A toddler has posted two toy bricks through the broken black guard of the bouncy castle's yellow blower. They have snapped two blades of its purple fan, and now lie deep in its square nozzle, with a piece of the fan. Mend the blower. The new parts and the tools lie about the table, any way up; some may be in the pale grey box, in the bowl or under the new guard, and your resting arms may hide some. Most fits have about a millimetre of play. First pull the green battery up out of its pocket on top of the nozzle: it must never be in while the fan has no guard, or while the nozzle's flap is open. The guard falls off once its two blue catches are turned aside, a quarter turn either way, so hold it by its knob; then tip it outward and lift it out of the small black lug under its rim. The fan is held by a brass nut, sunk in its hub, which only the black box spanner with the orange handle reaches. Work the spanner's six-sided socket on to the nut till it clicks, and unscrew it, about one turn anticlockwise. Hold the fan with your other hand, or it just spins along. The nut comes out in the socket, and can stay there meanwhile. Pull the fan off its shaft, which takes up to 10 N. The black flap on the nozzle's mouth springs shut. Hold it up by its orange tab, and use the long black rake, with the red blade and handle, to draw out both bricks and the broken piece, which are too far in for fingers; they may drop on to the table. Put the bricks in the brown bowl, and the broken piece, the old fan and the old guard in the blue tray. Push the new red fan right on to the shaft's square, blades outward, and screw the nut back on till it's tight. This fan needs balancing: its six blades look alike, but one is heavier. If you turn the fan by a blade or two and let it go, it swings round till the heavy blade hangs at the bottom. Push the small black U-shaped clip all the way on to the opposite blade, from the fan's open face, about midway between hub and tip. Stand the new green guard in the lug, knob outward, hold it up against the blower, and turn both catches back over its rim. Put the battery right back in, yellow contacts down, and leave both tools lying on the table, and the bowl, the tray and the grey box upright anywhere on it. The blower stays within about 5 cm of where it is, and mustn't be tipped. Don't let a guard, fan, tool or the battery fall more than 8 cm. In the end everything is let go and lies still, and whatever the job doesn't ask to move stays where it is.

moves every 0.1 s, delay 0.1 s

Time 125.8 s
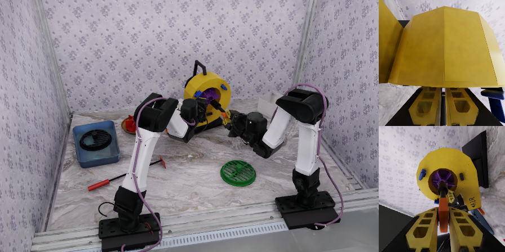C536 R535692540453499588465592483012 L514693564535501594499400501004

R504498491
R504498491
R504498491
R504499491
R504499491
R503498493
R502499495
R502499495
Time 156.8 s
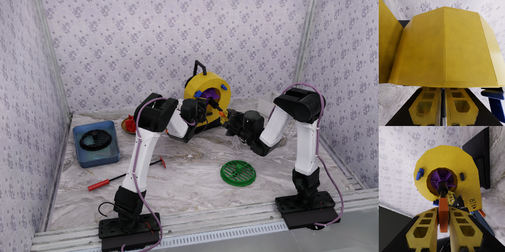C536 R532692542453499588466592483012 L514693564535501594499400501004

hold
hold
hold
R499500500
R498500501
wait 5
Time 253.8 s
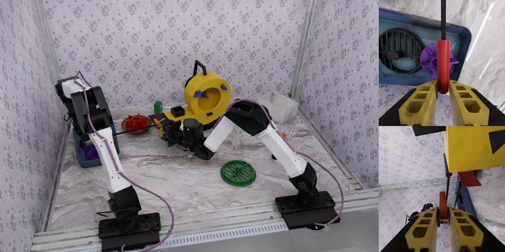C536 R464703537425496566490599494014 L398711518516599502546494411018

R499499501 L499497501
L503497500
R499499502 L506498500
R500499502 L508498499502500499490
R500499502 L509497501
R499499502 L505496502
R500499502 L503496502
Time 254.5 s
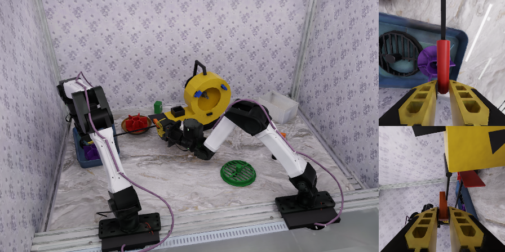C536 R464703537425496566490599494014 L401712517517599502545494411018

R500499502 L501497502
L500497501
L500497501
L500497501
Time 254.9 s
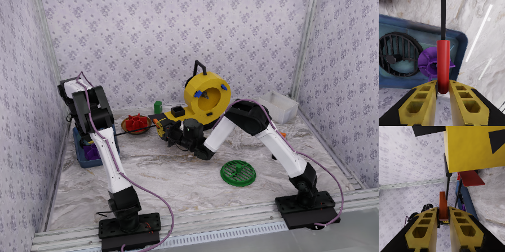C536 R464703537425496566490599494014 L401711517517599502545494411018

L500497501
L500497501
L500497501
L500497501
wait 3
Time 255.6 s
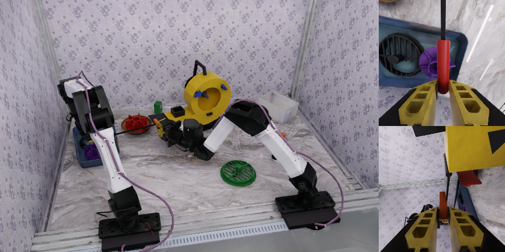C536 R464703537425496566489599494014 L401711517517599504545495411018

hold
L502501501
L505501502
L506500502
L508499504
L508498504
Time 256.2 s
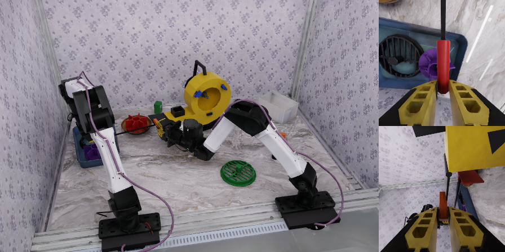C536 R464703537425496566489599494014 L402711518517599503545495411018

L507499504
L507499503
L507499504
L506499503
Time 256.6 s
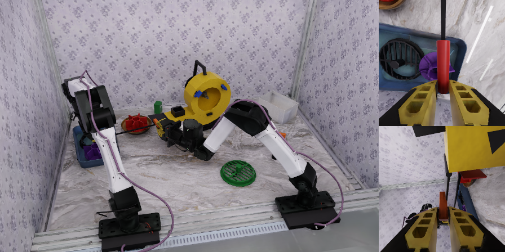C536 R464703537425496567489599494014 L404711519517599503545495411018

L507499504
L508498504
L507499503
L507499503
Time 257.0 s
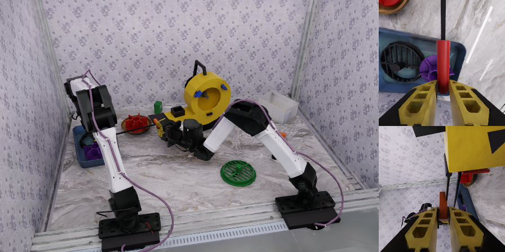C536 R464703537425496567489599494014 L407710520517599503545495411018

L507499504
L506499504
L507499504
L507499504
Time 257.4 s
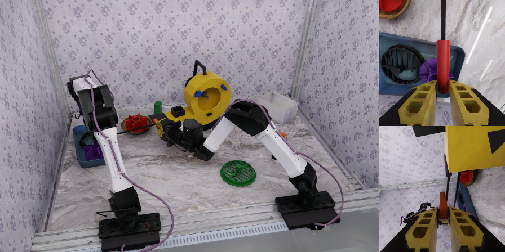C536 R464703537426496567489599494014 L409710521517599503545495411018

L506498503
L507498504
L508499504
L507499504
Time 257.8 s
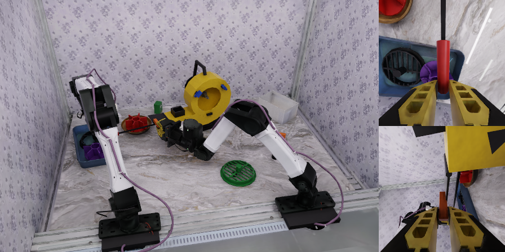C536 R464703537426496567489599494014 L411710522517599503545495411018

L504499503
L502499502
hold
hold
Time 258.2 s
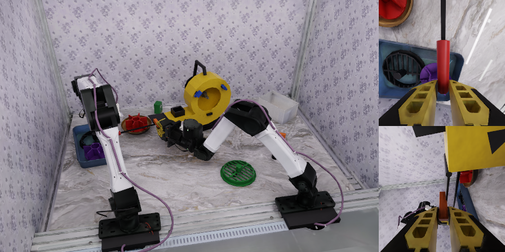C536 R464703537426496567489599494014 L412710522517599503545495411018

L507494504
L514489507501500499490
L522486512
L527483514
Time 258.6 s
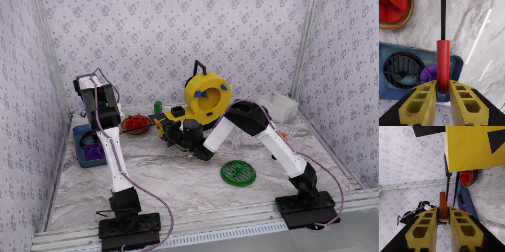C536 R464703537426496567489599494014 L414710523517598503545495411018

L532485516
L536490516500499498490
L537494515499498498490
L537495517499498497490
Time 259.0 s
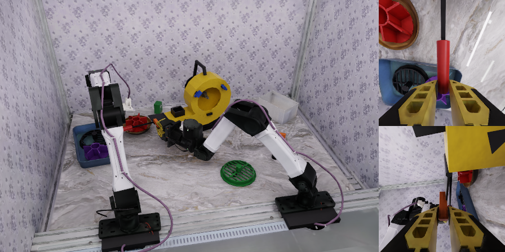C536 R464703537426496567489599494014 L426707529517598505544497410018

L538497519500498497490
L541500521500499497490
L543504522499499496490
L552505528500499495490
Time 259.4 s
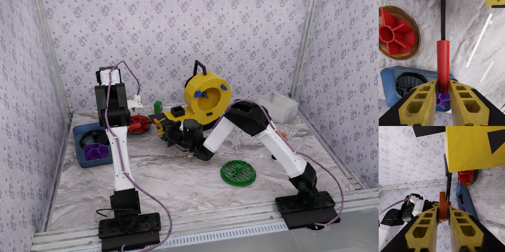C536 R464703537426496567489599494014 L432706531514599504545497411018

L562505534502500493490
L564506535503501493490
L538513524501500493490
L530521518501501492490
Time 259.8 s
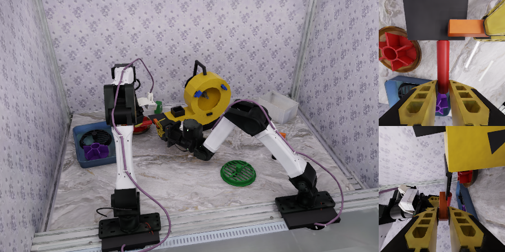C536 R464703537426496567490599495014 L443705536512599502547496412018

L530528519502502493490
L530535520502503494490
L527538519502503494490
L517537514501503496490
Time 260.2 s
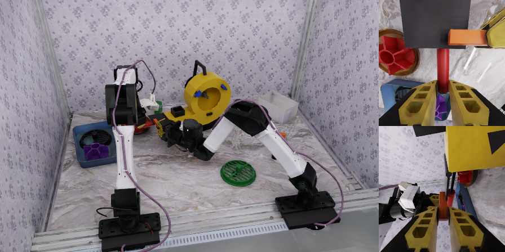C536 R464703537426496567490599495014 L450709539515599505546497411018

L495531504
L483526497497501499490
L477519494
L472515492
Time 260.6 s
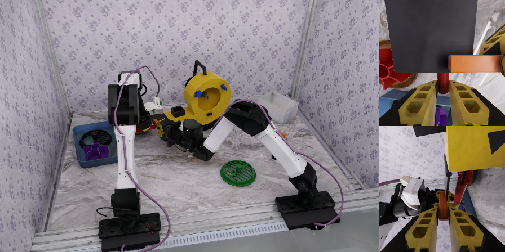C536 R464703537426496567490599495014 L449714539519598505546496412018

L470512490498502502490
L468509488498502504490
L466506486499502505490
L465505486499502505490
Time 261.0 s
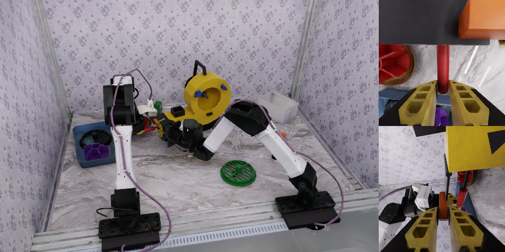C536 R464703537426496567490599495014 L443716536522597505547494412018

L465504486499503506490
L465503488499503506490
L466502487499503506490
L465501486499503506490
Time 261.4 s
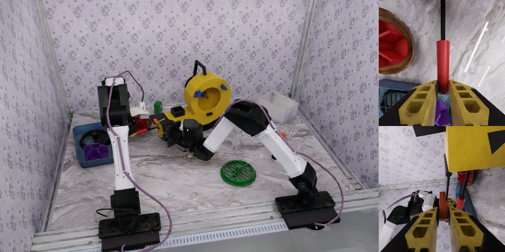C536 R464703537426496567490599495014 L436716533522598505547494412018

L465500485498503506490
L464499484498503506490
L466499483498504506490
L466498481497504506490
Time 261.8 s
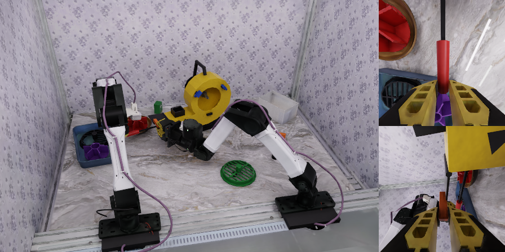C536 R464703537426496567490599495014 L427716531520598506547496412018

L467497480496503506490
L467497479496503506490
L467496478495503505490
L466496478495503505490
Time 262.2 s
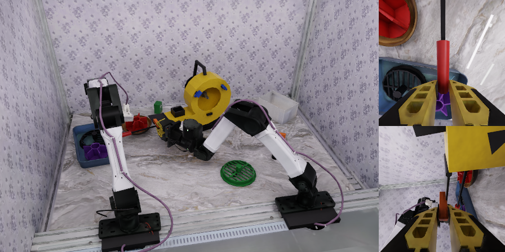C536 R464703537426496567490599495014 L420715527518598506547497412018

L466496478495503505490
L467496479496503505490
L468496480496503505490
L469496481497503504490
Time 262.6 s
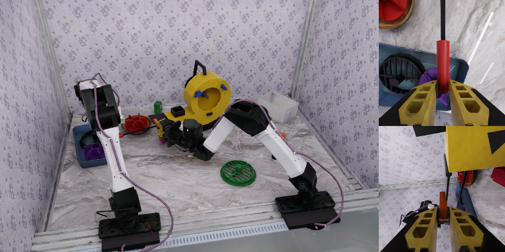C536 R464703537426496567490599495014 L412715523518598506547496412018

L469495481497503503490
L468495481497503502490
L466491481497503503490
L467489482497504503490
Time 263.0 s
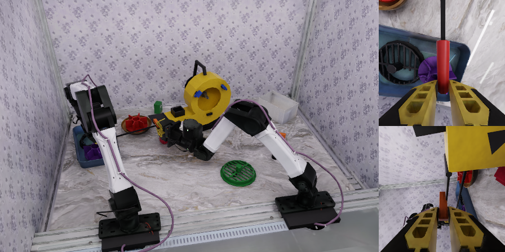C536 R464703537426496567490599495014 L403713519518598507548497412018

L472491482496504503490
L477494483494504502490
L481497483493504502490
L483499485493504502490
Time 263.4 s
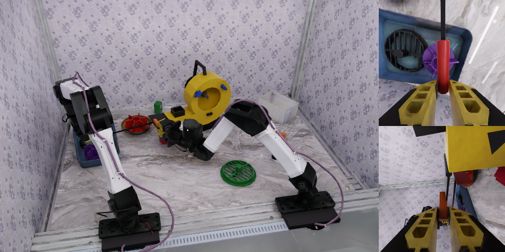C536 R464703537426496567490599495014 L397708517516598509548501412018

L484503485493503501490
L485505485492503501490
L485505485492503501490
L486506486492503501490
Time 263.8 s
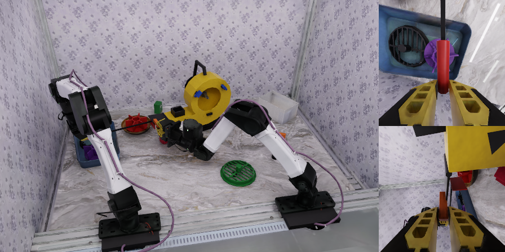C536 R464703537426496567490599495014 L394706515514599509547502412018

L486508486492503500490
L488510487492502500490
L490512488492502500490
L492513489492502500490
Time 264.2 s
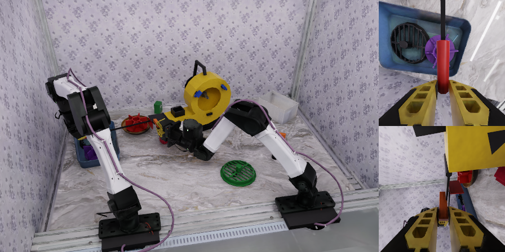C536 R464703537426496567490599495014 L392705515513599509547502412018

L493513490492502499490
L493513490492502499490
L493513490492502499490
L493513491492502500490
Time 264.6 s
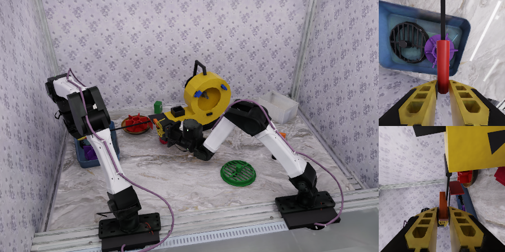C536 R464703537426496567490599495014 L392705514514599509547501412018

L493512491492502500490
L494511492493502500490
L495508492495502500490
L495507493495501500490
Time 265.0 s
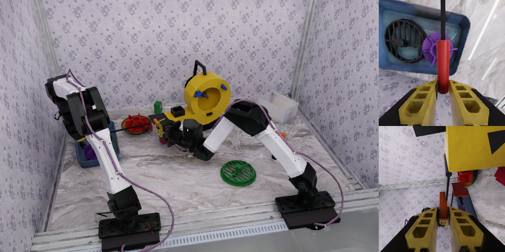C536 R464703537426496567490599495014 L392706514514599506546499411018

L495507493495501500490
L495507494495501500490
L495507494495501500490
L496507494496501500490
L496508493495501499490
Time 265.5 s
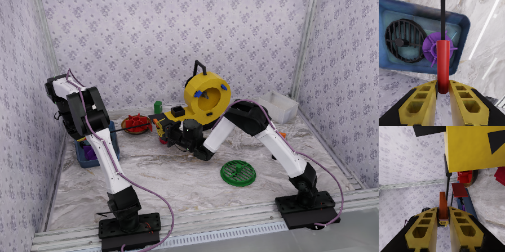C536 R464703537426496567490599495014 L391706514513599506546499411018

L496508493495501499490
L496508493495501499490
L496508494495501499490
L496508494496501500490
L497508495496501500490
L497506495497501500490
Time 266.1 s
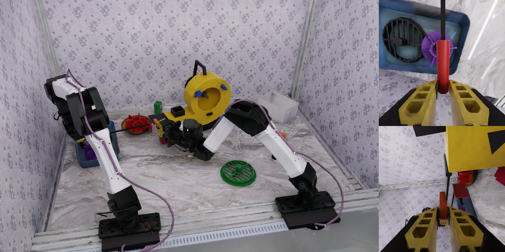C536 R464703537426496567490599495014 L391706513514599505546498411018

L498506495497501500490
L498506495497501500490
L498506495497501500490
L498506495497501500490
L502506497497501499490
L507507500497501499490
L512507502
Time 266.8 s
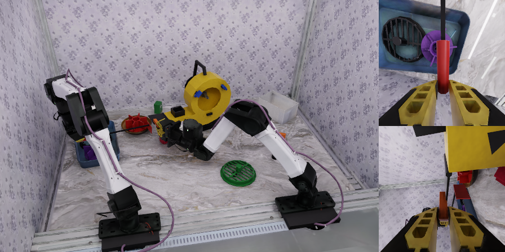C536 R464703537426496567490599495014 L391706513514599505545498411018

L516508504498500498490
L518508505498500498490
L520507507
L517504509500498498490
L515503509501498499490
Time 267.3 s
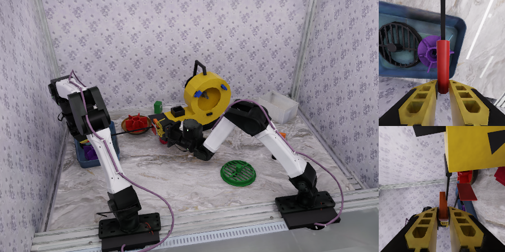C536 R464703537426496567490599495014 L395708513516599501543495410018

L513502509502497499490
L513502509502497499490
L513501510503498499490
L513499511504498499490
